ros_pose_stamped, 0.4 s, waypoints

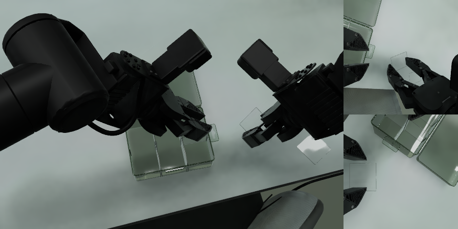R 395 -218 67, 22 16 -96, 52 -85 -2, 49. L 406 -97 127, -5 -57 -82, -96 -19 19, 24. Camera 149 19 845, 37 -9 -93, -24 -97 0
right_pose: {position: {x: 0.3951, y: -0.2178, z: 0.0668}, orientation: {x: -0.954, y: -0.268, z: -0.126, w: 0.047}}
right_gripper: {position: 0.0493}
left_pose: {position: {x: 0.4060, y: -0.0972, z: 0.1273}, orientation: {x: 0.754, y: -0.584, z: 0.161, w: 0.253}}
left_gripper: {position: 0.0244}

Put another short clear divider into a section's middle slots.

right_pose: {position: {x: 0.3918, y: -0.1866, z: 0.1033}, orientation: {x: -0.912, y: -0.302, z: -0.257, w: 0.103}}
right_gripper: {position: 0.0417}
left_pose: {position: {x: 0.4066, y: -0.0968, z: 0.1542}, orientation: {x: 0.820, y: -0.463, z: 0.145, w: 0.302}}
left_gripper: {position: 0.0281}
